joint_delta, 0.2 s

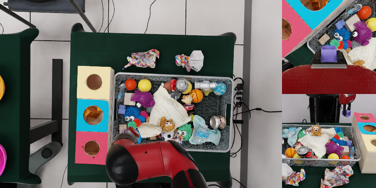R joints -20 -53 15 120 -16 21 61, 512 88 214, 6 6 -100, 71 -70 0, 30. Camera 675 33 1031, -1 -1 -100, -3 -100 1

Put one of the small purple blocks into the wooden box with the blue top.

R511506497491503502503470
